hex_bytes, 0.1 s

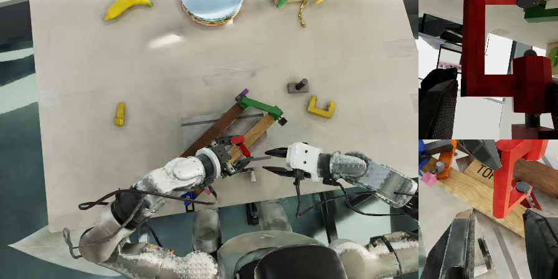R 132 624 51, -84 52 14, 19 5 98, 26. L 70 621 78, 75 54 38, -54 18 82, 49. Camera 833, 0 99 16, 100 0 0

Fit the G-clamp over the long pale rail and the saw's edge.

80980485E81F7F07F7A83800800800800800800E67
